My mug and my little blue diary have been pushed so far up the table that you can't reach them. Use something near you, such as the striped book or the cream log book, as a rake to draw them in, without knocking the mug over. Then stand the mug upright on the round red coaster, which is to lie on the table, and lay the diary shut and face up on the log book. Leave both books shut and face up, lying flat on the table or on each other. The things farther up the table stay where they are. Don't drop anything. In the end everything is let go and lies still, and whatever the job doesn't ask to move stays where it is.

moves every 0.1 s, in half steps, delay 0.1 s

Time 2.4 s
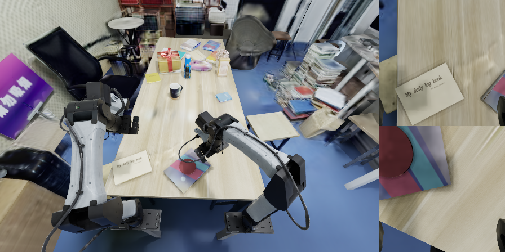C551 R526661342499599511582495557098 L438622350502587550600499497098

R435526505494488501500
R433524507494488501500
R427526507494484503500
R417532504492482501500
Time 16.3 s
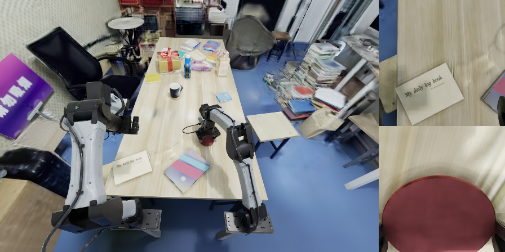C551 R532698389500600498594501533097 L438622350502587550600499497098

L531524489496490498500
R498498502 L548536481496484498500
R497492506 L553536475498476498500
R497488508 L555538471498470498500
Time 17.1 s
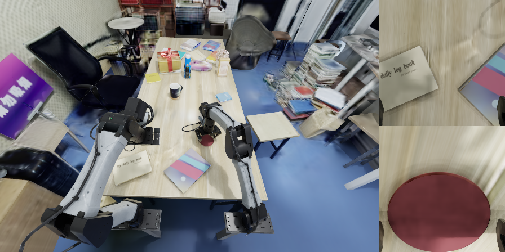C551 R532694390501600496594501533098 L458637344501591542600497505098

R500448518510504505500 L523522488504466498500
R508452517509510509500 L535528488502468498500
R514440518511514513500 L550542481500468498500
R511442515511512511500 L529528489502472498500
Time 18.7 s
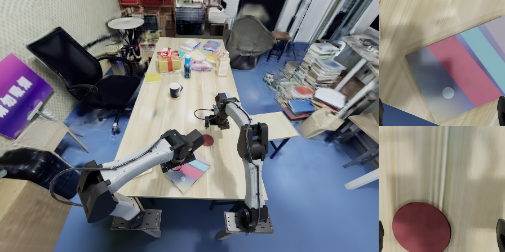C551 R542682403479596520598520504098 L492663332489595528589497545098

R514426501518514522500 L541532488500476498500
R514426503522514524500 L552534487500476496500
R520424504523518527500 L566544483498474496500
R514428499518514520500 L549528489499478494500
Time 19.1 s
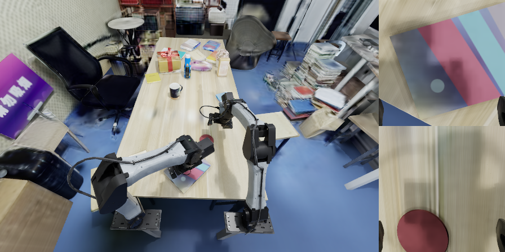C551 R546679405474592528596528498098 L498670329485596525586500552098

R512426497518514520500 L555522492499478490500
R512424499522514522500 L567522491501476488500
R522422498523516527500 L580534484499476490500
R517426494520512520500 L558524488499480492500
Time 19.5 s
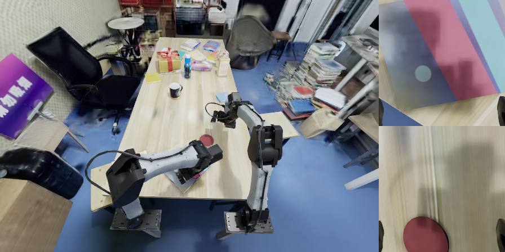C551 R550675406469588537593536492098 L506676327484596522581500559098

R517426492520512522500 L557524490497478492500
R515424489524512523500 L569526489497476490500
R522422486526512525500 L580536482497476492500
R516428486520510520500 L560526484497482494500
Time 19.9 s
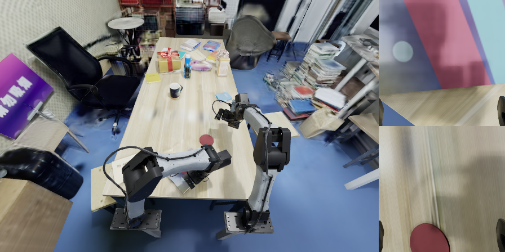C551 R555671407465581547588545487098 L514683324483597518575501567098

R518424482522510522500 L537508494501486492500
R518424480524510525500 L524494502503490492500
R525422474524510525500 L520490504503494492500
R514428479520506520500 L520490504503496494500
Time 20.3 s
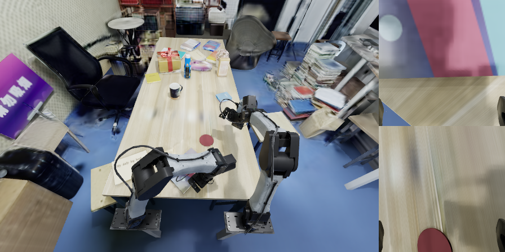C551 R560667406462573557582555485098 L518686322482597515571502571098

R506434479518504518500 L518492504503498494500
R500440480518502516500 L518492504503498494500
R504442478517504514500 L512494501
R506438481517504512500 L508498501
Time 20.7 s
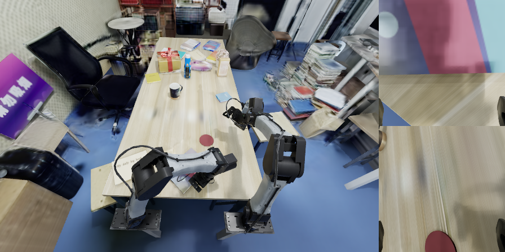C551 R564663405460566563577562484098 L519685323484597516570500572098

R506438481517502512500 L504500500
R506440481517502512500
R504444480515502510500
R502446482515502510500
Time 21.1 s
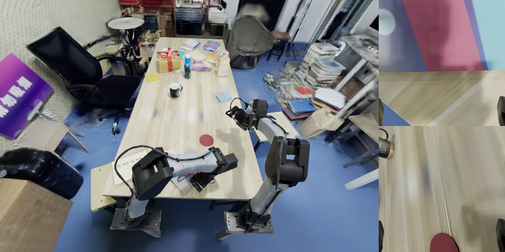C551 R567660404459561568573566484098 L520685323485597516569499572098

R498450484513500507500
R496452483512498505500
R493454485512496503500
R491454485512496501500
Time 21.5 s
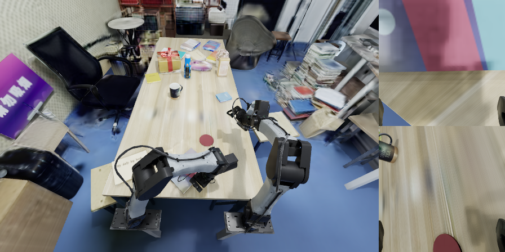C551 R567660404459559569571568484098 L520685323485597516569499572098

R493454485512496501500
R493454487512496501500
R495458491510498501500
R497474494506498501500
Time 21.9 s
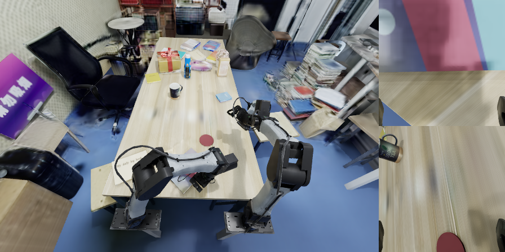C551 R567655403457556571571569488098 L520685323485597516569499572098

R498494496
R500504498
R500504500
hold
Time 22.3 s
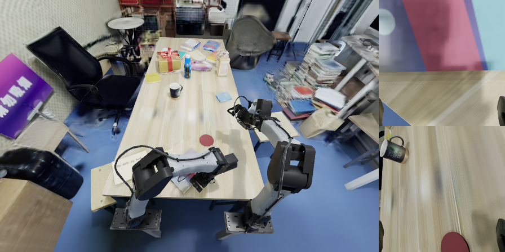C551 R566653402457555571571570489098 L520685323485597516569499572098

hold
L500516498
L498534498
L491558493
L475580485497500508500
L467570493495500510500
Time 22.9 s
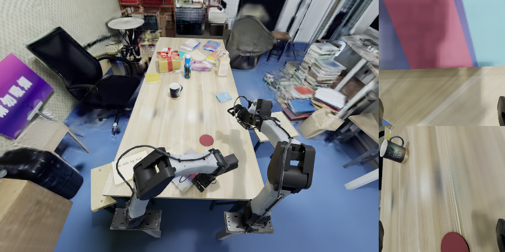C551 R566653402457555571571570489098 L523689324489598518570494572098

L464550502495500510500
L451526523497506508500
L434518539497512508500
L412512553497518510500
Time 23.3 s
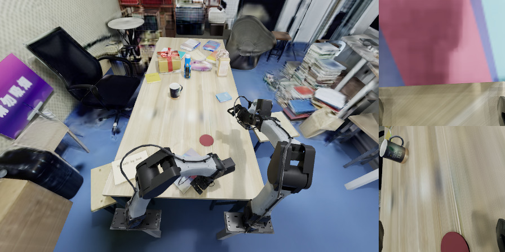C551 R566653402457555571571570489098 L521696325489598518570496571098

L408500557499524508500
L419500542501522510500
L417500542503524512500
L417500548503526510500
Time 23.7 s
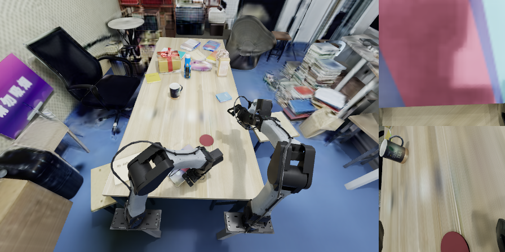C551 R566654402457555571571570489098 L512697332490598516575497566098

L425500541503522510500
L421500548505520513500
L420500552505520513500
L427500545505516511500
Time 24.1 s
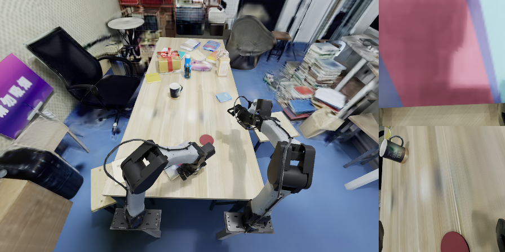C551 R566654402457555571571570489098 L505697340492598518581496558098

L426500551507510513500
L428500557509504515500
L437500548509502515500
L436500556509498515500
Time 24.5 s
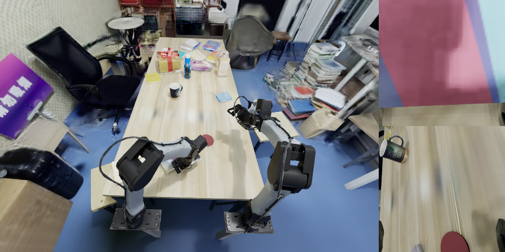C551 R566654402457555571571570489098 L499697348492598520583495556098

L437500566509494515500
L446500561509494513500
L443498569511492515500
L440498572511490515500
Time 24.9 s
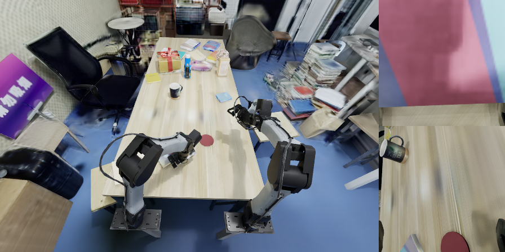C551 R566653402457555571571570489098 L493697355489597522581496558098

L448498561509490513500
L439498564511488515500
L437500570511488515500
L444500559509490515500
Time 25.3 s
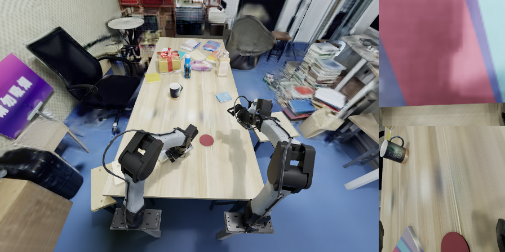C551 R566653402457555571571570489098 L489697364485596524578496562098

L435500562509488515500
L431500563507486515500
L438500552507488515500
L430500555507488515500
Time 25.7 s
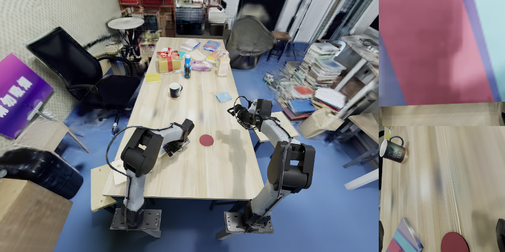C551 R566653402457555571571570489098 L483697374481594527574496567098

L427500561506486517500
L436500552505488515500
L426500553506488517500
L422502554504488517500
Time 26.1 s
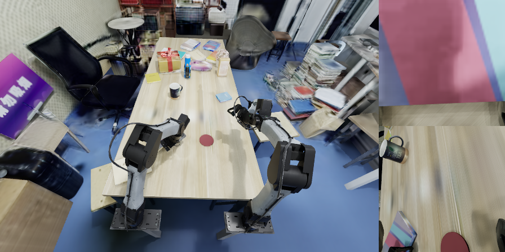C551 R566653402457555571571570489098 L477697382477593528570496571098

L431502545505490515500
L423502548504490517500
L416502550504490517500
L429502541503492514500
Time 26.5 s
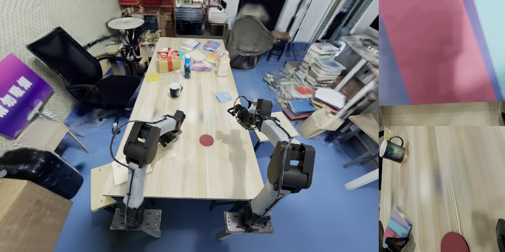C551 R566653402457555571571570489098 L471697390473592530567495574098

L419502542502492516500
L415502546504494517500
L426502537503496514500
L418504538502496516500
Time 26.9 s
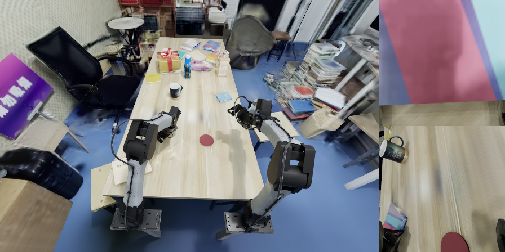C551 R566653402457555571571570489098 L463697398469590532564495576098

L413504543502496518500
L426504535502498516500
L416504536500498516500
L410504539500498516500
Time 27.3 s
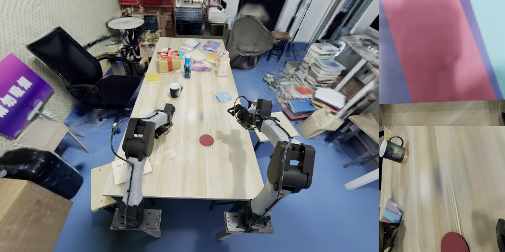C551 R566653402457555571571570489098 L455697405466588534564495577098

L424504532501498514500
L416504534501498514500
L414504537499498514500
L426504531499498512500
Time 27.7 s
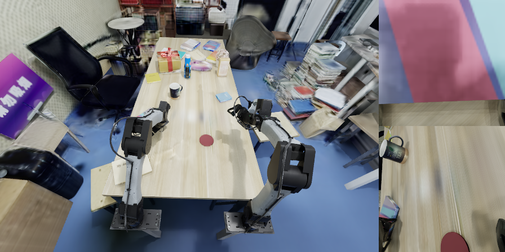C551 R566653402457555571571570489098 L447697411463586536564495576098

L418504532499498512500
L414506537499498510500
L426506531497498510500
L421506530495498508500
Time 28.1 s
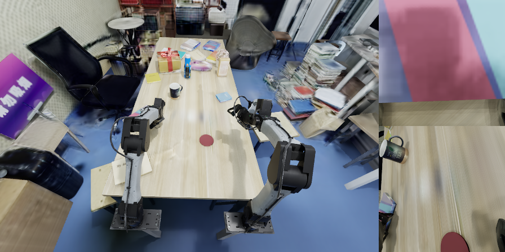C551 R566653402457555571571570489098 L439697418461584538564495577098

L421506530495498508500
L431506527495498506500
L445500510495498506500
L462494498496500504500
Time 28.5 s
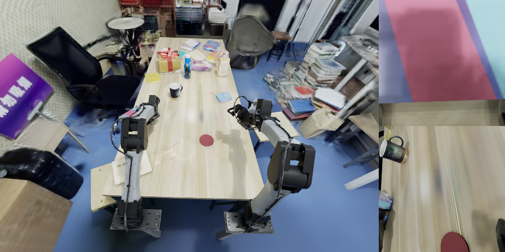C551 R566653402457555571571570489098 L431697424460583538564496577098

L475456491
L479418488
L480422496
L481436506508498503500
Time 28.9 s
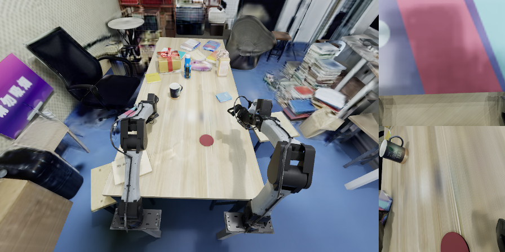C551 R566653402457555571571570489098 L430694423460585534564500577098

L480452502506498503500
L480458498
L480460498506498503500
L480462498
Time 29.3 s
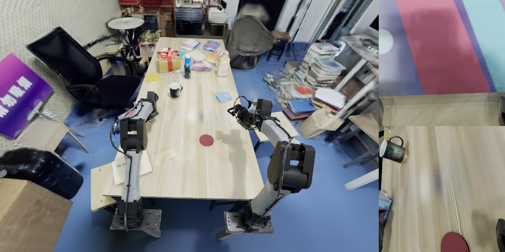C551 R566653402457555571571570489098 L430691423460585534564499577098

L482464498
L486468499
L492478497
L496492498
